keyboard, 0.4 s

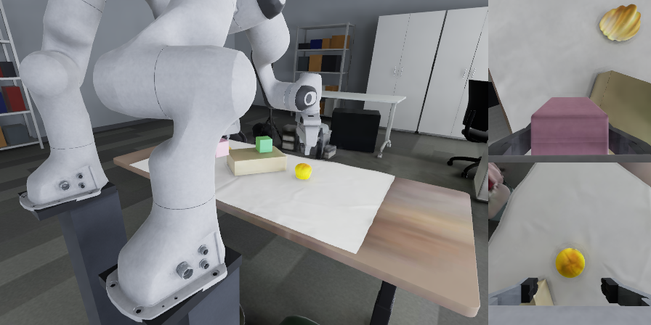R 244 328 1001, 1 100 0, -1 0 -100, 77. L -108 326 1051, 0 100 0, 83 0 56, 53. Camera 455, 0 36 93, 100 0 0

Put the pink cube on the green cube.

L> d75 r56 w39 e7 x3
